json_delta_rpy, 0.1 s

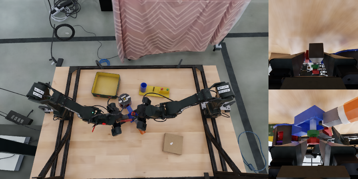R -19 23 104, 19 80 -58, -97 23 1, 23. L -39 93 61, 18 -70 -69, 97 24 1, 40. Camera -299 27 1019, 43 -1 -90, -2 -100 0

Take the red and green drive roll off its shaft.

{"right": {"position": {"x": 0.1, "y": 0.0, "z": -0.6}, "grip": 0.00}, "left": {"grip": 0.00}}
